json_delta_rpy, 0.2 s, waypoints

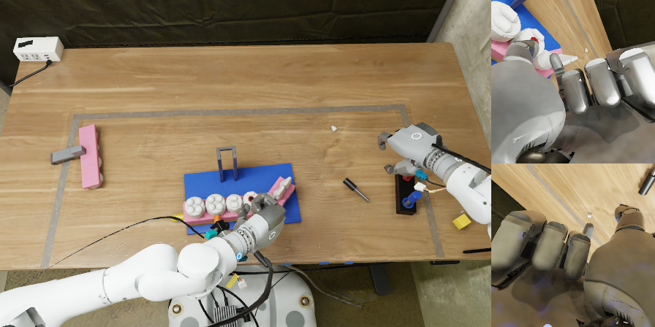R 508 -372 163, 18 -6 -98, -98 -7 -18, 37, tips -66 -141 228, -62 -188 229, -31 -146 129, -10 -149 126, 9 -156 117. L 412 -38 141, 84 19 -50, 24 -97 3, 20, tips -49 150 216, -48 178 218, -20 149 122, 1 151 118, 20 157 110. Camera 107 0 1036, 42 -2 -91, -6 -100 0

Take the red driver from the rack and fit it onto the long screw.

{"right": {"position": {"x": -0.6, "y": -56.2, "z": -13.4}, "rotation": {"roll": -6.8, "pitch": 6.1, "yaw": -7.3}, "grip": 0.42, "thumb": {"thumb_x": 0.2, "thumb_y": -0.5, "thumb_z": -0.1}, "index": {"index_x": 0.2, "index_y": 0.6, "index_z": -0.1}, "ring": {"ring_x": -0.1, "ring_y": -0.1, "ring_z": -0.1}}, "left": {"position": {"x": 2.0, "y": -0.7, "z": 2.9}, "rotation": {"roll": -0.2, "pitch": -0.3, "yaw": 0.1}, "grip": 0.24, "thumb": {"thumb_x": 0.3, "thumb_y": 0.5, "thumb_z": -0.2}, "index": {"index_x": 0.1, "index_y": -0.3, "index_z": -0.1}}}
